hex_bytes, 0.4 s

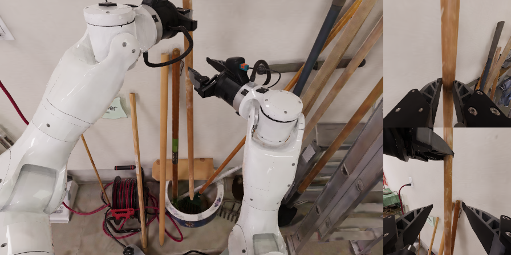R 28 393 516, -61 6 79, 79 6 61, 66. L -10 276 579, 51 22 83, 86 -7 -50, 20. Camera 1551, 0 78 62, 100 0 0

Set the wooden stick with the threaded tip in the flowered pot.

8318169AB8017DA7F5782800800800800800800FFF
